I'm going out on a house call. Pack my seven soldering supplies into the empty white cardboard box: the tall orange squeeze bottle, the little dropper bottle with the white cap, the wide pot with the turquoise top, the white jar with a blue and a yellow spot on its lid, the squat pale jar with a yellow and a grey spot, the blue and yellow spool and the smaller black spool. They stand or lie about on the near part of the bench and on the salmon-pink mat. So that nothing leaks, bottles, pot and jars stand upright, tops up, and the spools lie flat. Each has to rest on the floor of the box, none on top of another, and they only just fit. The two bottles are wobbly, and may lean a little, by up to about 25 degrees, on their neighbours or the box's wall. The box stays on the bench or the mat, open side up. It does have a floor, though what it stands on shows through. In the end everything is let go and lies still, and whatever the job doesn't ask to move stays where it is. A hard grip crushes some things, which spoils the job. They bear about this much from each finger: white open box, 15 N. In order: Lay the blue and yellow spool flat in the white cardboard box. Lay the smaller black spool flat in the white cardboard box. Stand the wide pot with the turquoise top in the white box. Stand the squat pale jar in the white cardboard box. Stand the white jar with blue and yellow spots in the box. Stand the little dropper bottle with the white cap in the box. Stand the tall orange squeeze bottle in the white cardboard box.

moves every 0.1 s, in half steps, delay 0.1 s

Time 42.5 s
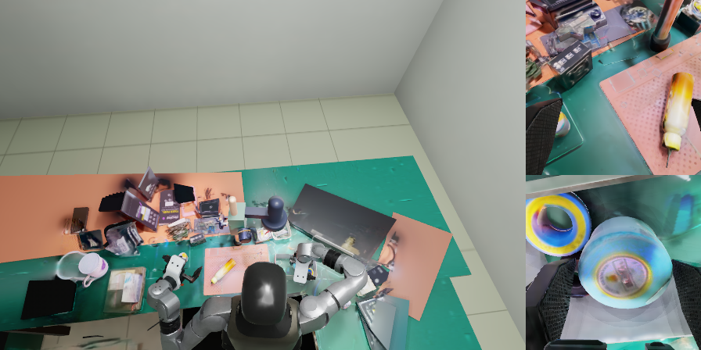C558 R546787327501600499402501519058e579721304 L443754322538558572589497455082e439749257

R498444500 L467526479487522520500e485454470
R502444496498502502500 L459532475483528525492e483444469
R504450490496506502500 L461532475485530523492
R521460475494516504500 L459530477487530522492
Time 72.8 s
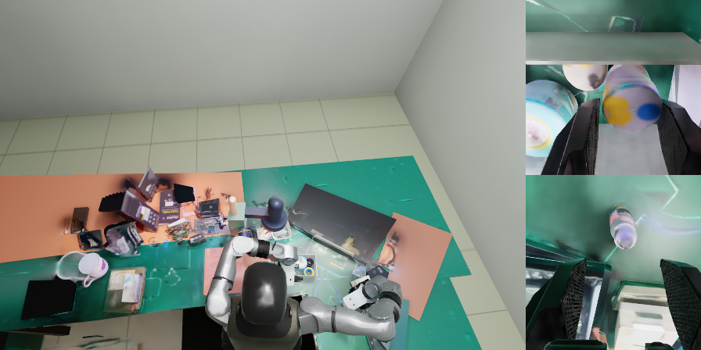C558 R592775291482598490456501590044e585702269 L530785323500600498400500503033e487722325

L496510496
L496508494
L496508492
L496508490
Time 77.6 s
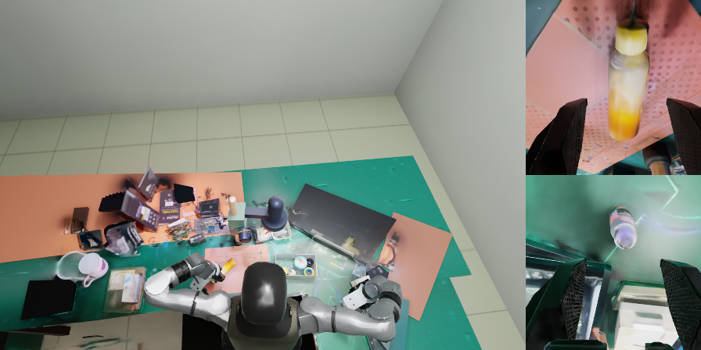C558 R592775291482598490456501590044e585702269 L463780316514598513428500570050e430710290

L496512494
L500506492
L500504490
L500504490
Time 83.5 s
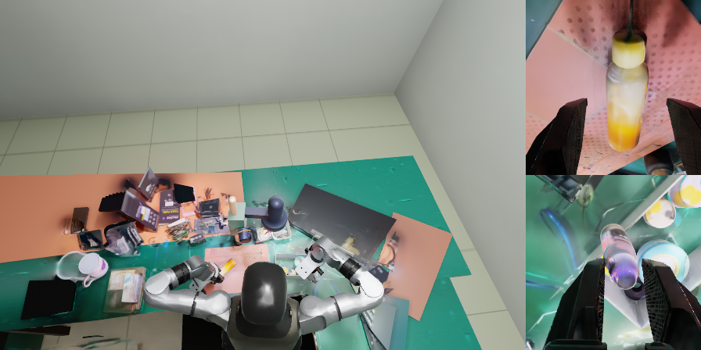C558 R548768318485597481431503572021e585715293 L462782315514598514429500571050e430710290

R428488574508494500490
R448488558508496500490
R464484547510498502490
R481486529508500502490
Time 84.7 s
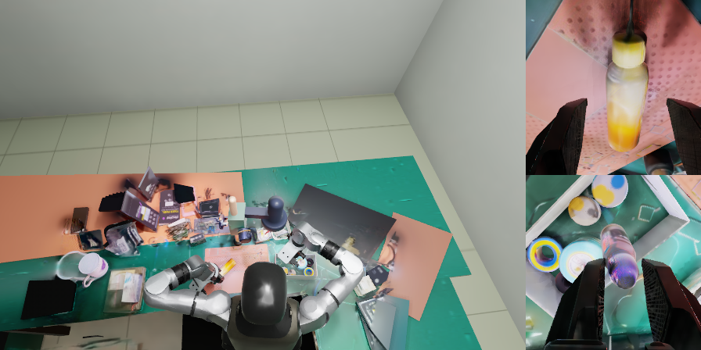C558 R535768331487598483427502568021e576719308 L462782315514598514429500571050e430710290

hold
hold
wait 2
R500502500504484500490
R502504500506470502490
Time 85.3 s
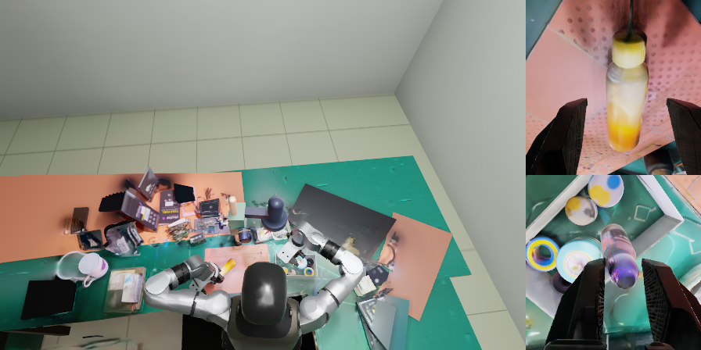C558 R535767331487598483426501568021e576719308 L462782315514598514429500571050e430710290

R502506500510458502490
R504508500510456502490
R502508500510454502490e496486504
R502510500510454502490e494482504
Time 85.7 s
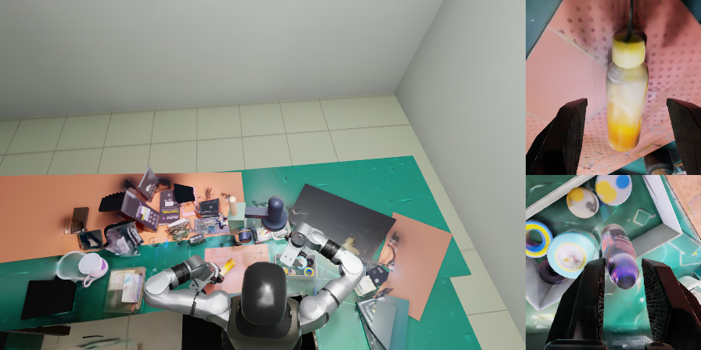C558 R535767331488598486413496549021e575719309 L462782315514598514429500571050e430710290

R504514496508456500490
R508516494506456500490
R506522498506470498490
R504530498502482498490
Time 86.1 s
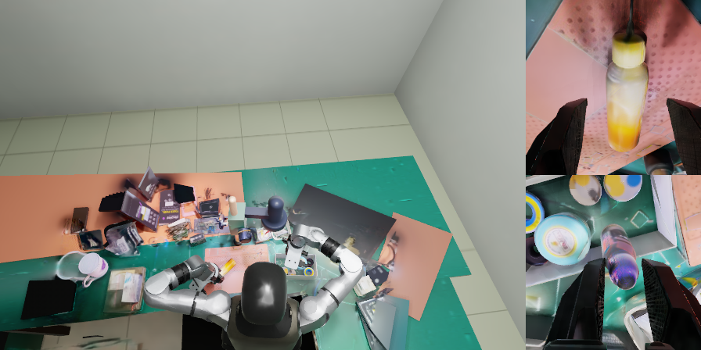C558 R534768331489599489404492526021e575717309 L462782315514598514429500571050e430710290

R504534496500492498490
R504532498e496500504
R506528498e496496504
R506528498
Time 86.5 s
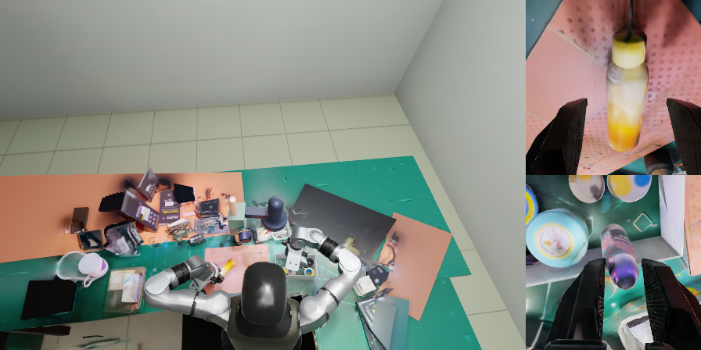C558 R535773332489599490402492520021e574718310 L462782315514598514429500571050e430710290

R506528496
R504524496
R504522496
R504520496
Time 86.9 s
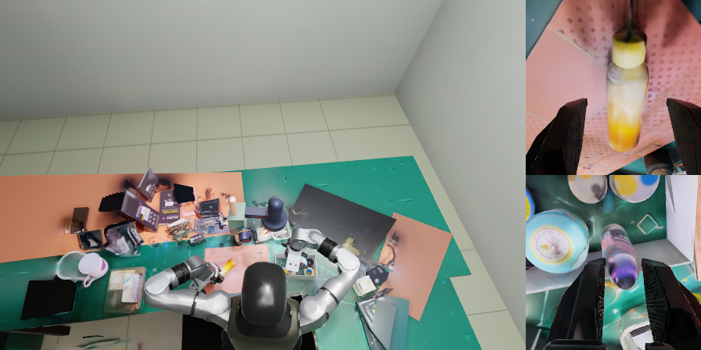C558 R535776331490599490402492520021e574718310 L462782315514598514429500571050e430710290

R504520498
R504518498
R504516496
R506516498
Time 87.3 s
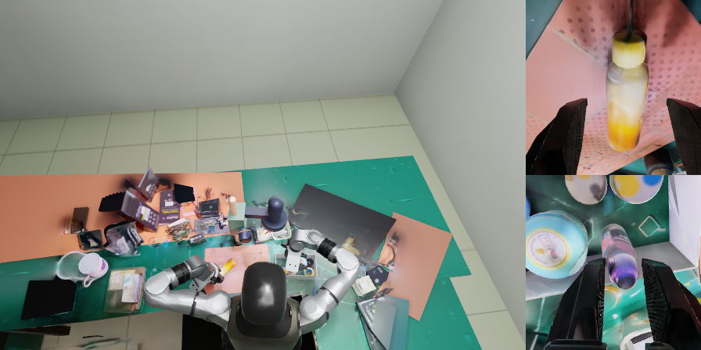C558 R535778331490599490402492520021e573720310 L462782315514598514429500571050e430710290

R506516498
R506516498
R506516498
R506516498
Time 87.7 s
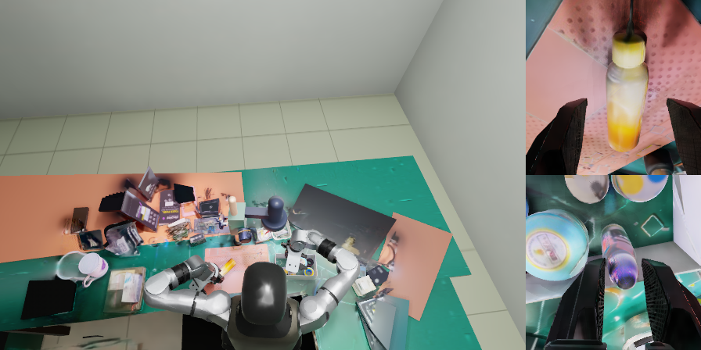C558 R535779332490599490402492520021e573720311 L462782315514598514429500571050e430710290

R506516498
R508518498
R508518498
R508516498
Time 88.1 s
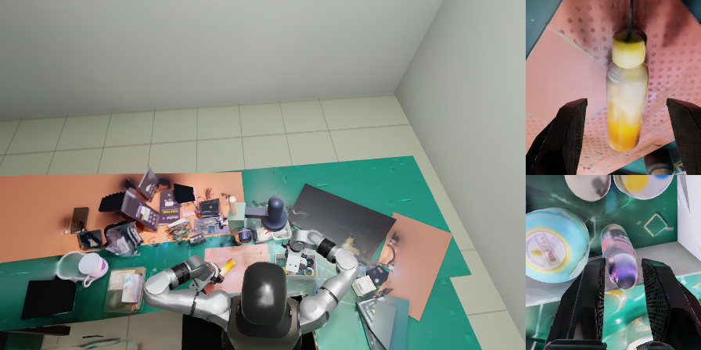C558 R535781332490599490402492520021e573721311 L462782315514598514429500571050e430710290

R504512496
R504508496
R504508494
R504508494
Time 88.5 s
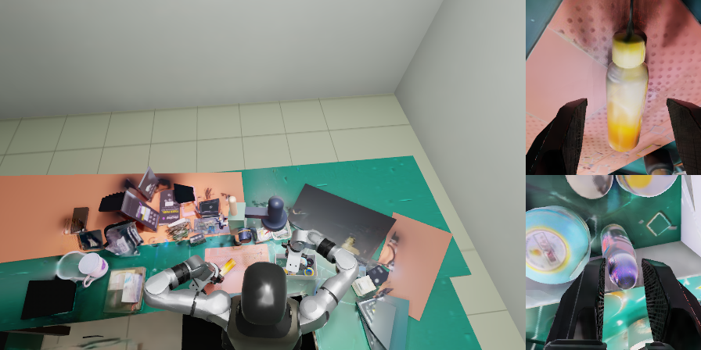C558 R536782333490599490402492520021e573722311 L462782315514598514429500571050e430710290

R504506494
R504506496
R502504498
hold
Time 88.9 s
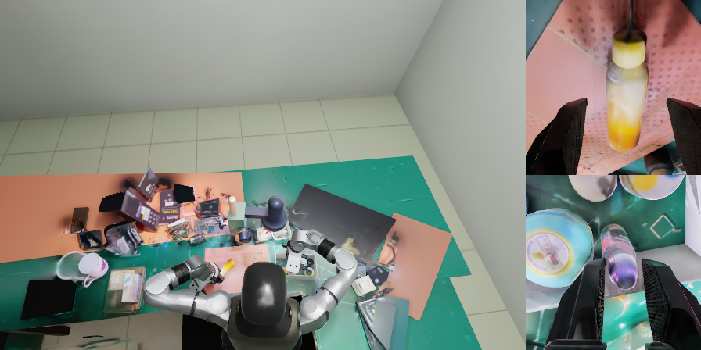C558 R536783332490599489402493520021e573722311 L462782315514598514429500571050e430710290

hold
hold
R500500500500500500514
R500500500500500500510
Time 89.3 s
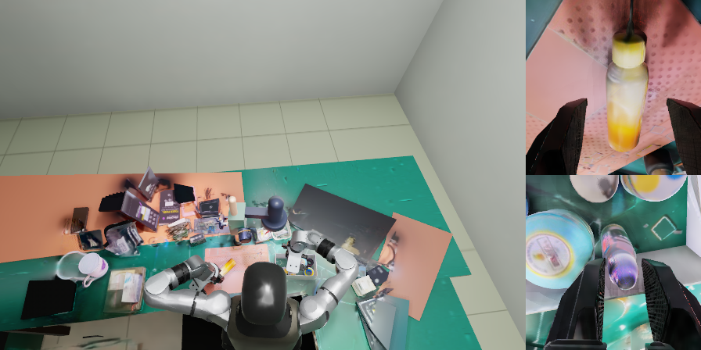C558 R536783332491599489402493520022e573722311 L462782315514598514429500571050e430710290

R500500500500500500506
hold
hold
hold
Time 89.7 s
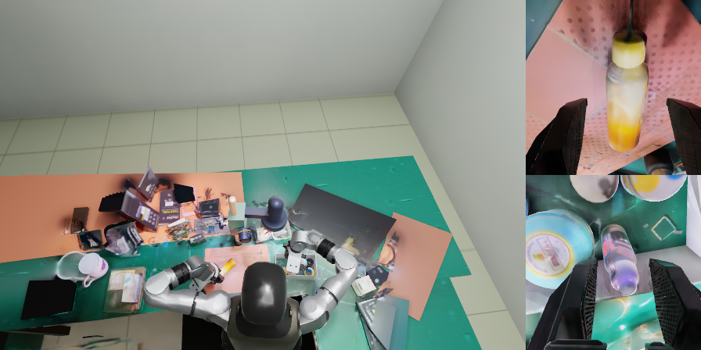C558 R536783332491599489402493520030e573722311 L462782315514598514429500571050e430710290

R500488500
R500476500
R502456500
R504444498
R534448497
R560456496
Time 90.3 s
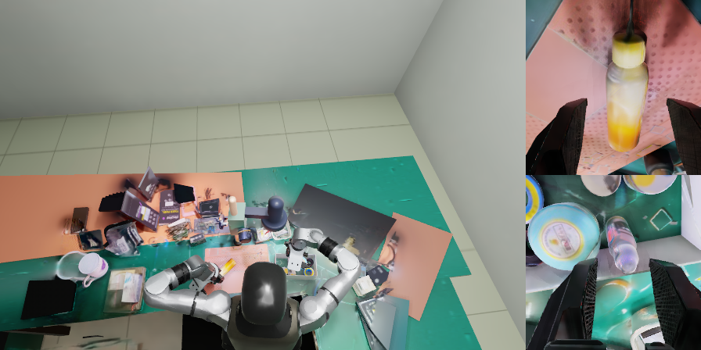C558 R538777332492599490402494520030e574718309 L462782315514598514429500571050e430710290

R590470497
R602478499
R610486498
R616488500
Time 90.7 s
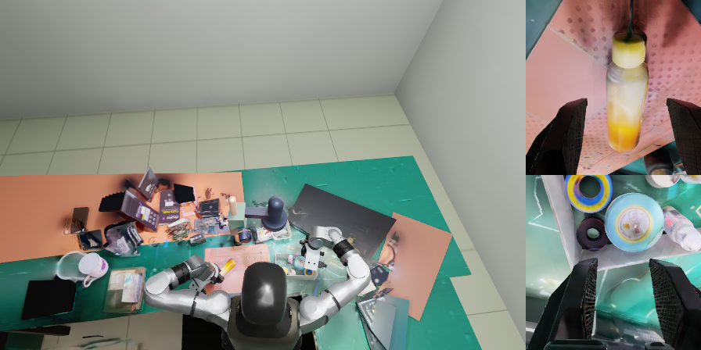C558 R554772332491599489402494521030e579715304 L462782315514598514429500571050e430710290

R610490500
R606490498
R580492497
R556494496504502498500
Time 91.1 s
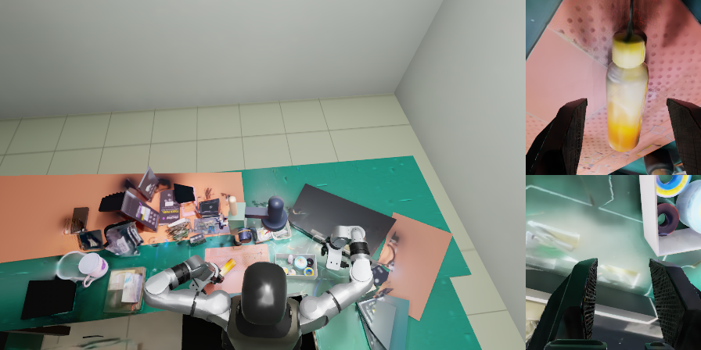C558 R572770331491599488402493520030e581716302 L462782315514598514429500571050e430710290

R528496499500500500500
R514496500
R514500498e496482504
R514506490494500498500
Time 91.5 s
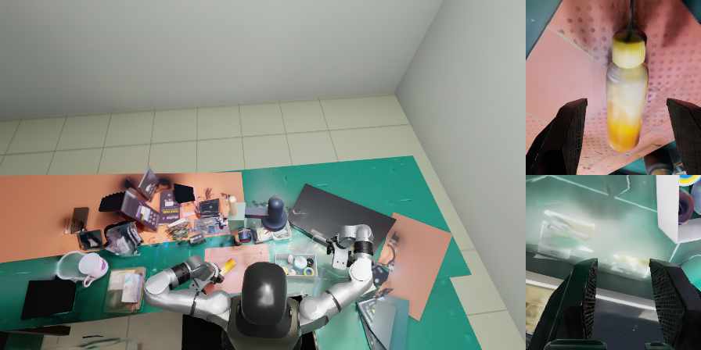C558 R576769333490599492402491519030e580714302 L462782315514598514429500571050e430710290

R514506490494500498500
R508504492e504508496
R510502496e506510494
R504498498e506512494
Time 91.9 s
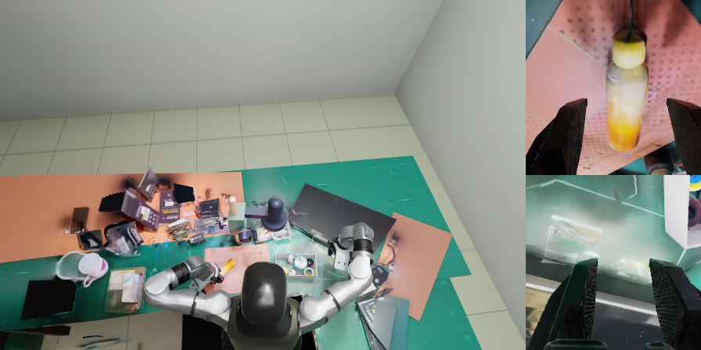C558 R577770331490599489402493520030e580712303 L462782315514598514429500571050e430710290

Re506512494
Re506512494
Re508514494
Re508514494
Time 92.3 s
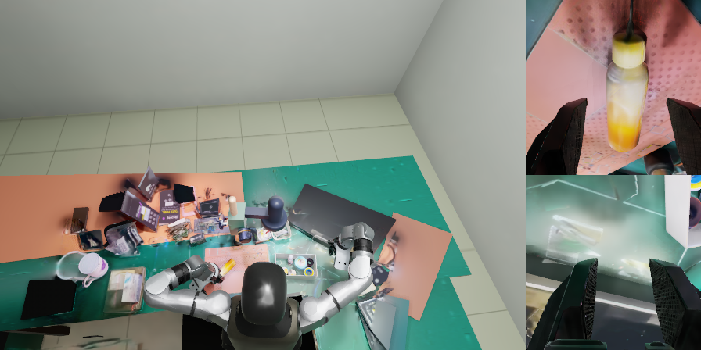C558 R577770331491599489402493520030e579712303 L462782315514598514429500571050e430710290

Re508516492
L502508506
L504514510
L504518512
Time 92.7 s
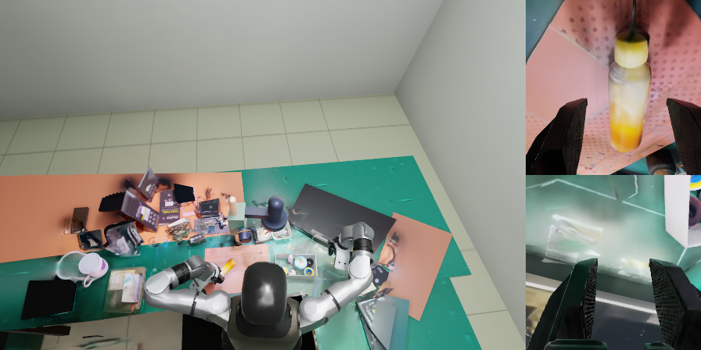C558 R577770332490599490402493520030e579712303 L463783315514598513430501571050e430711290

L502516512
L502514512
L500512510
L500512508
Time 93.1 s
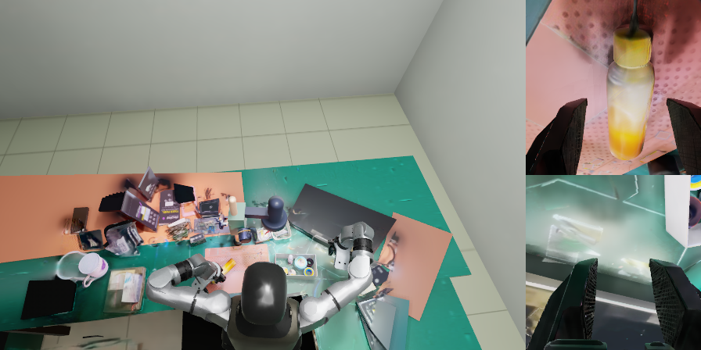C558 R577770332490599489402493520030e579712303 L464786317515598513430501571050e430712294

L500512506
L502510506
L500510504
L500510504
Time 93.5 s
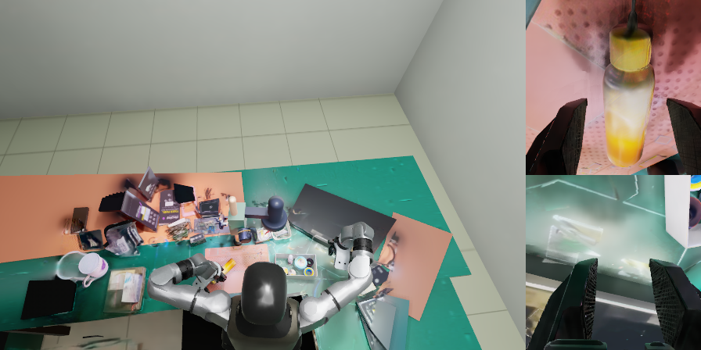C558 R577770332490599489402493520030e579712303 L464787318514598513430501571050e430713295

L500510504
L500508504
L500508504
L500508504
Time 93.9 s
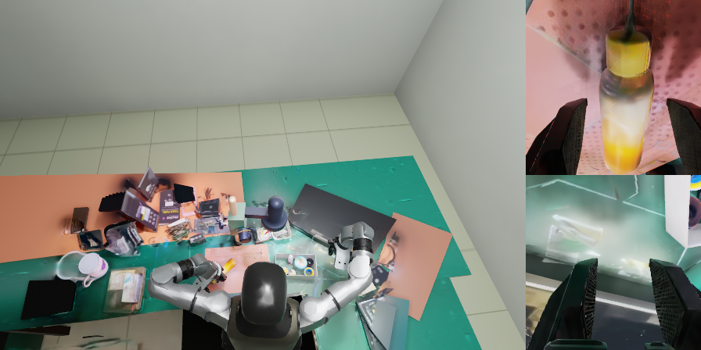C558 R577770332490599489402493520030e579712303 L464789318514598513429501571050e431714296

L500510504
L500508502
L502508502
L500508504
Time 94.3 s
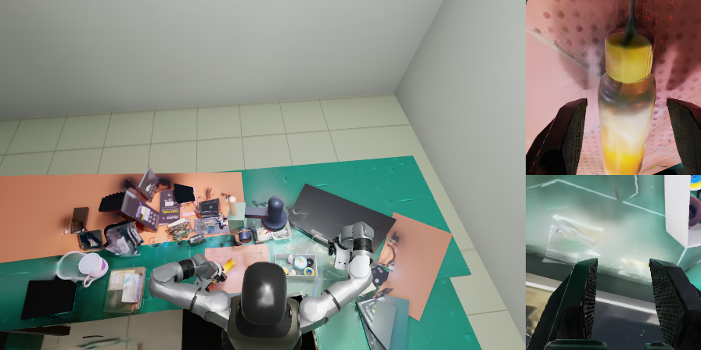C558 R577770332490599489402493520030e579712303 L464791318514598513429501571050e431715297

L500508504
L500504504
L500502502
L500502500500500500476
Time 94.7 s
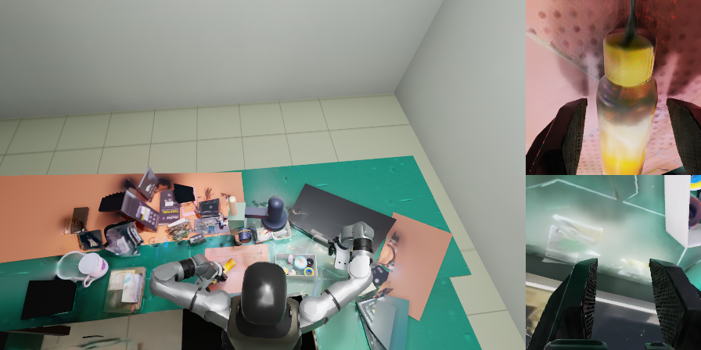C558 R577770332490599489402493520030e579712303 L464792319514598513429501571050e431715298

L500502500500500500476
L500502500500500500485
L498500502500500500492
L500500502500500500492
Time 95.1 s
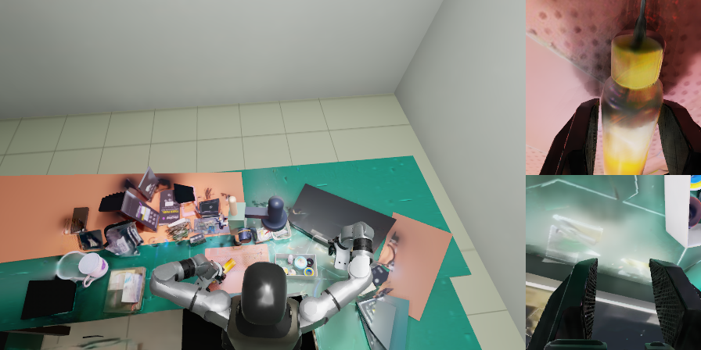C558 R577770332490599489402493520030e579712303 L465792318514598513429501571034e431715298

L500500500500500500492
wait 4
L500490500498498498490
L500480500496494496490
L500452500490486492490
L504430500486482488490
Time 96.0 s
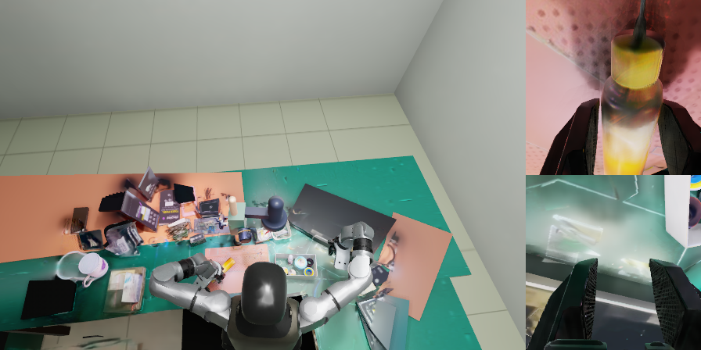C558 R577770332490599489402493520030e579712303 L464790319514598512428502569034e431714296

L504404496479476483490
L506392490473472479490
L512388488471468477490
L520394485469468475490
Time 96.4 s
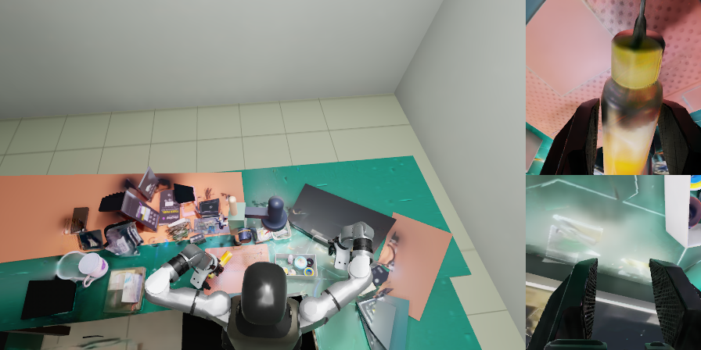C558 R577770332490599489402493520030e579712303 L464773320522597505419515557034e430709292

L528416487471468475490
L534436489471470475490
L538458491473470475490
L540470491473468475490
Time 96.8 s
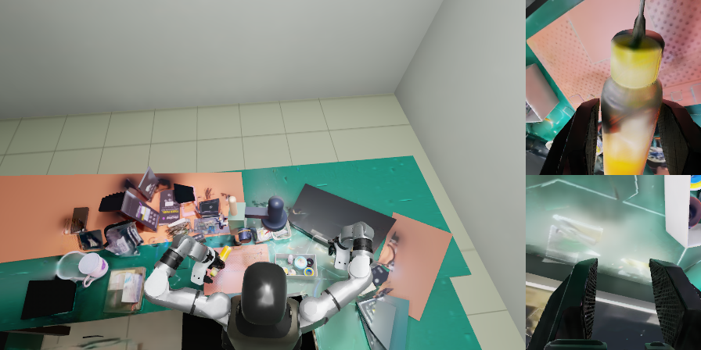C558 R577770332490599489402493520030e579712303 L467761319532595497413531539034e431707292

L542480493473466475490
L546482494473466473490
L548486496473466473490
L550490494473466475490
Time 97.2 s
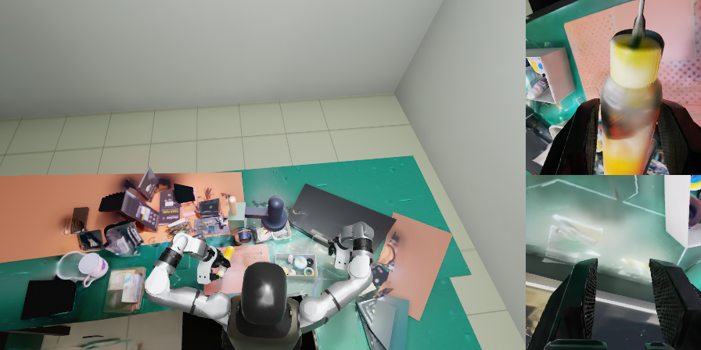C558 R577770332490599489402493520030e579712303 L474757317547588489413548513034e431708292

L550492494475466475490
L552490492475466475490
L552490494475466475490
L554490494473466473490
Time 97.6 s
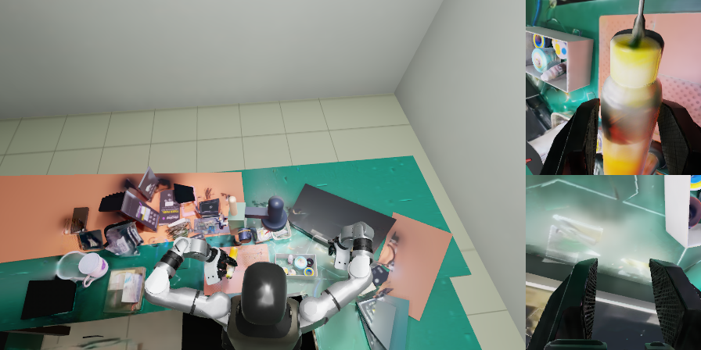C558 R577770332490599489402493520030e579712303 L481757316559580488420558487034e430709291

L552490496473466475490
L550490498473466475490
L550490498475466475490
L550492498475464475490
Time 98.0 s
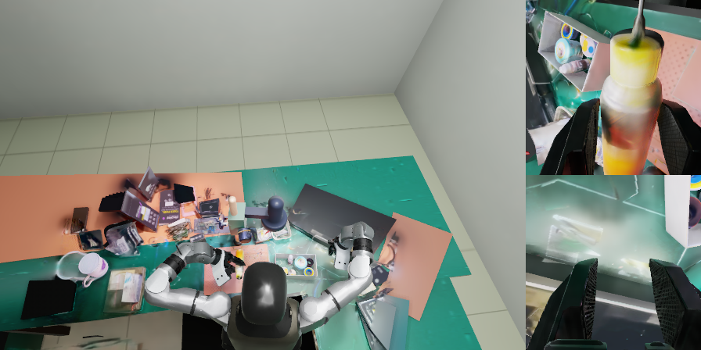C558 R577770332490599489402493520030e579712303 L489757315571569490433564462034e430709291

L550492502475464475490
L548492504473466475490
L546492506473466475490
L546492508473466475490
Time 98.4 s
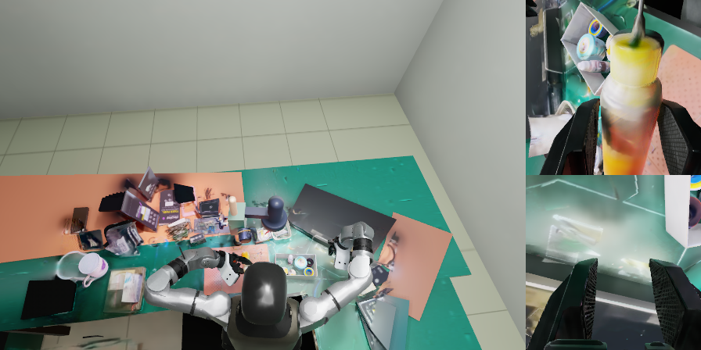C558 R577770332490599489402493520030e579712303 L496757316580560496449564443034e430710291

L546492510473466475490
L544494513473466475490
L543494517475466477490e503522520
L543496519475466477490e503526522
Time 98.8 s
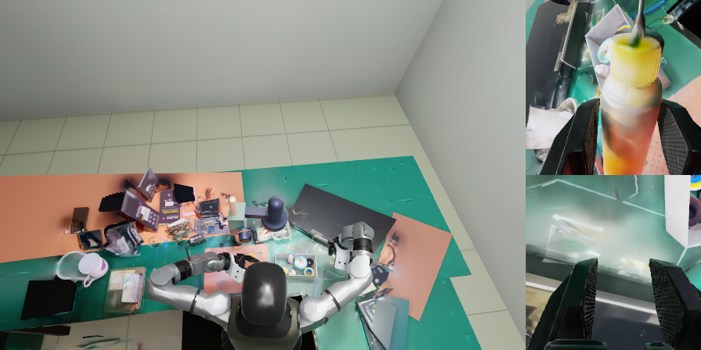C558 R577770332490599489402493520030e579712303 L504757318588548506474558423034e431712295

L545488523477468477490
L545480529481468475490
L541488527477466475490
L539492525477466477490
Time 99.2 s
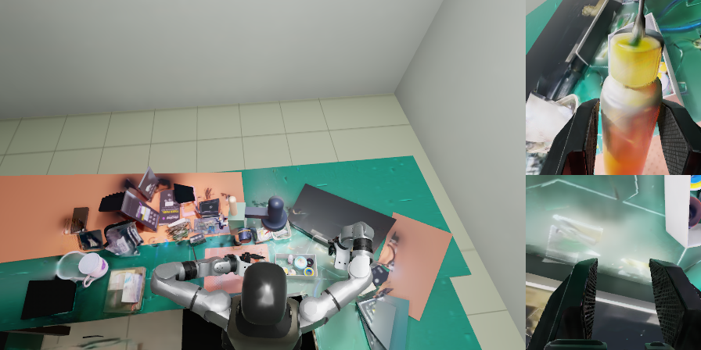C558 R577770332490599489402493520030e579712303 L510758321591539516494548413034e431716299

L539492525477466477490
L539492525477466477490
L539492525475466477490
L537490527475466477490
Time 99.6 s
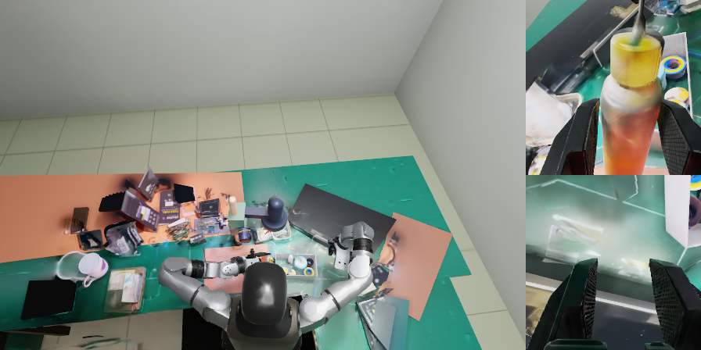C558 R577770332490599489402493520030e579712303 L517759325590532529518534408034e435721305

L537490527477466477490
L537490527477466475490
L535490529479466477490
L533488531479466477490
